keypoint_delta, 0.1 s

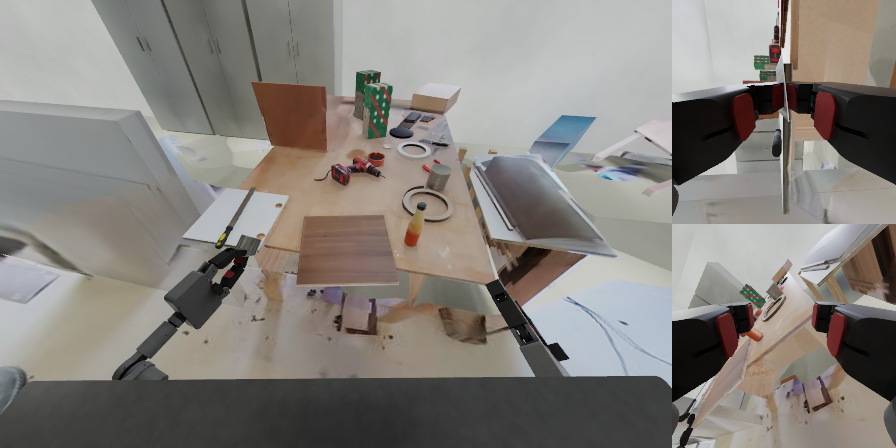R 499 647 330, 7 17 98, 69 70 -18, 106. L -377 721 564, 39 7 92, -4 100 -7, 5. Base. Head 0 46. Camera 737, -1 71 71, 100 1 0

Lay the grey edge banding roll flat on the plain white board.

R500500500500500500500500500 L499500501500496501500506501 B500500500
